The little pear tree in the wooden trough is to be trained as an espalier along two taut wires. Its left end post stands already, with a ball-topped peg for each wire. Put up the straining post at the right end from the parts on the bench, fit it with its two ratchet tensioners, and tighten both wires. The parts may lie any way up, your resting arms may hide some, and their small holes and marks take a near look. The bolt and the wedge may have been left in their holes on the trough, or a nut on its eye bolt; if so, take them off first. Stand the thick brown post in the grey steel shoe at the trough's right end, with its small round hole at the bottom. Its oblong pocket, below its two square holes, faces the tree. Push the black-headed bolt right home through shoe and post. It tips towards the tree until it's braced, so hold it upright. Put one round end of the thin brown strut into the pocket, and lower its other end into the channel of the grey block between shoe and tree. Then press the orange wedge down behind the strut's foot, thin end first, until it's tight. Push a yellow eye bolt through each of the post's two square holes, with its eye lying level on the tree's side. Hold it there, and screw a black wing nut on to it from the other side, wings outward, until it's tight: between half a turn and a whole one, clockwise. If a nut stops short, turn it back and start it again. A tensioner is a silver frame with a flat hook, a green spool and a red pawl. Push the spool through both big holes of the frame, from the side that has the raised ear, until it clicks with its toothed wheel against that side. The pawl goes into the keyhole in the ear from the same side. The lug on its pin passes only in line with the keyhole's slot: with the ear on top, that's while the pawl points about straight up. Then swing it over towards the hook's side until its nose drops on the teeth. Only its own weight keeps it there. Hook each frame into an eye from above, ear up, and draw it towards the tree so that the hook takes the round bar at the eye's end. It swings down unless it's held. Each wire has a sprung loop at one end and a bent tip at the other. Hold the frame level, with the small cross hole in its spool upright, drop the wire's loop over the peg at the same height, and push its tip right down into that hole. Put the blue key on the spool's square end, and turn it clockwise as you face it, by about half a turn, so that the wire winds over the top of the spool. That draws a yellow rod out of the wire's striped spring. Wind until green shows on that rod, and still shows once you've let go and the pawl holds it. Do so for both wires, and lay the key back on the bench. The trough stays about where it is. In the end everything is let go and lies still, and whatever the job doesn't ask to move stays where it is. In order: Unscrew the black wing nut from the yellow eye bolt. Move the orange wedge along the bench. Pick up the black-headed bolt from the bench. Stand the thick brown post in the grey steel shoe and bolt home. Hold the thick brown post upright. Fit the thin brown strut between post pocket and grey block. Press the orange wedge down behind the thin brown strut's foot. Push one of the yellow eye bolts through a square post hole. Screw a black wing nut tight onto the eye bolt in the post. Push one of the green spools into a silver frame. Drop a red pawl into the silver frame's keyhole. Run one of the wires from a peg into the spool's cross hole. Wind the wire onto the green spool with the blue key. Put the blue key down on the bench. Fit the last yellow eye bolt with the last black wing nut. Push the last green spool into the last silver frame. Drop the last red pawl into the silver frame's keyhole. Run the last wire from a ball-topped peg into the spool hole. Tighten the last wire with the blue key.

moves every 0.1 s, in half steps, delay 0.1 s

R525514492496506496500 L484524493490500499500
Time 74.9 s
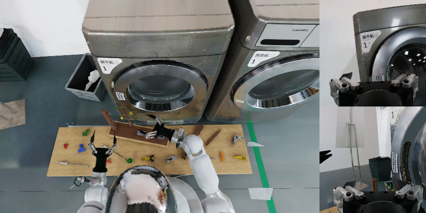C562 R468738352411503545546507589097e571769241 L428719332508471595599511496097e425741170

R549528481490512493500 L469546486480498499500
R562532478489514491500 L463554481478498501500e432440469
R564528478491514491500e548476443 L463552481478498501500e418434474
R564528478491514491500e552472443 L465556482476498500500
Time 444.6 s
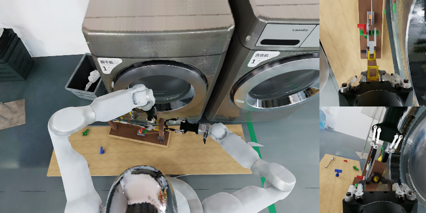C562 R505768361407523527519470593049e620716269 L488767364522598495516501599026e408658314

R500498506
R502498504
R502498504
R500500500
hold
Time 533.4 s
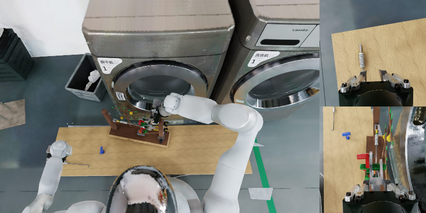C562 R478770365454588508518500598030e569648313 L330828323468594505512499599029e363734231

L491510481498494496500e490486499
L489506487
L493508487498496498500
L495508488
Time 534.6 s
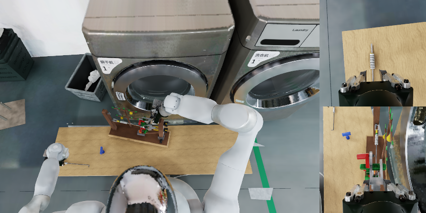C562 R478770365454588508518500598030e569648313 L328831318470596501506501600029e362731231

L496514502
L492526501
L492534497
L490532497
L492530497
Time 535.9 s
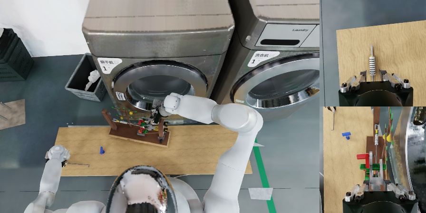C562 R478770365454588508518500598030e569648313 L324843318470596502506500600029e365736235

L500508498500500500471
L500502500500500500471
L500502500500500500482
L500502500500500500489
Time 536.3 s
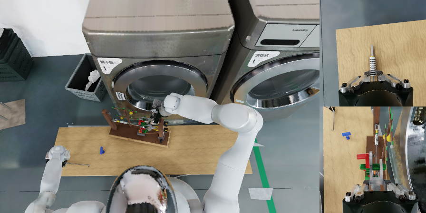C562 R478770365454588508518500598030e569648313 L323844318470596502506500600012e366737235

L502500500500500500489
L502500500498500500489
L500500500
hold
hold
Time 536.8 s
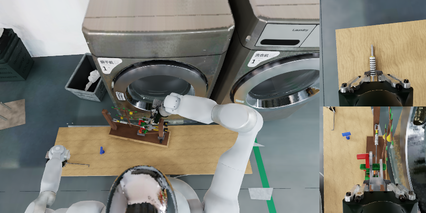C562 R478770365454588508518500598030e569648313 L323844318470596501506501600012e365737235

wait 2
L508478503504500500490
L516454505508500499490
L531436520516502497490
L546432529522502495490
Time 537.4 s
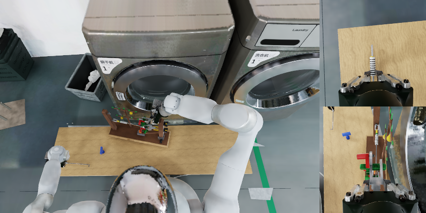C562 R478770365454588508518500598030e569648313 L326837319471596506505495600012e364733230

L566434535530502494490
L576432539535502492490
L582430540537504492490
L581426542539504493490e525508430
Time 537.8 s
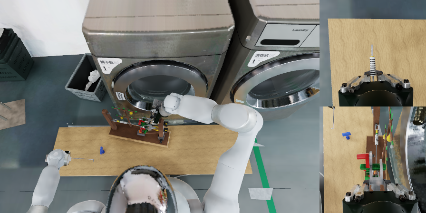C562 R478770365454588508518500598030e569648313 L338825325475594526505475597012e363729219

L586430538537504490490e535522432
L582428540537502490490
L579426541537502492490
L580428537537502492490
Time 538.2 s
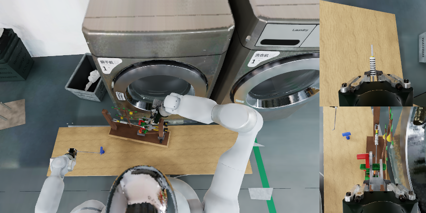C562 R478770365454588508518500598030e569648313 L354811332482585550504450587012e369732205

L580430537537502492490
L580430535537502492490
L580428535537502490490
L580428535537502490490
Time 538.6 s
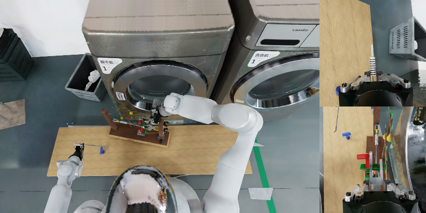C562 R478770365454588508518500598030e569648313 L372796340488567573501426568012e379737196

L578428535537500492490e556536476
L580432533535502490490e557536480
L582430536535502490490
L578428535537502492490
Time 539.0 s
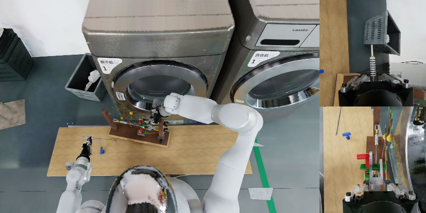C562 R478770365454588508518500598030e569648313 L387782347491546588497411546012e390744191

L582430534537502490490
L578432533535502490490
L580430535535502490490
L578430535537500490490
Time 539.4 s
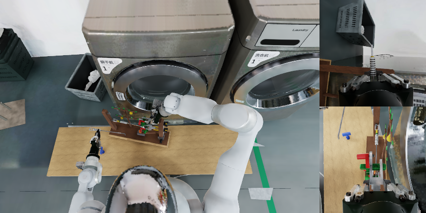C562 R478770365454588508518500598030e569648313 L402769353494525597493403525012e399750191

L570440531533500492490
L558452526524502494490
L539466517516502495490
L525478512512500497490
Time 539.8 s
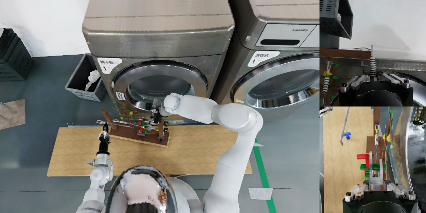C562 R478770365454588508518500598030e569648313 L415758359496504600488401504012e407756194

L512490507506498498490
L504498502
hold
hold
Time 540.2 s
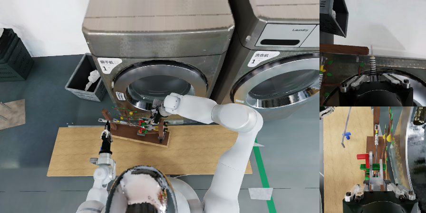C562 R478770365454588508518500598030e569648313 L417756360495500600487401500012e409758196

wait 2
L519506517
L538512535500500502490
L530512526
L522510524
L522512528e488512535
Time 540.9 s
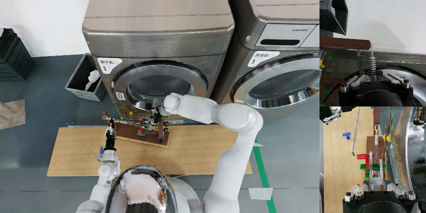C562 R478770365454588508518500598030e569648313 L423757366495500600488401500012e410761202

L519508521500500502490e480506529
L511506521
L508506523
L507504522
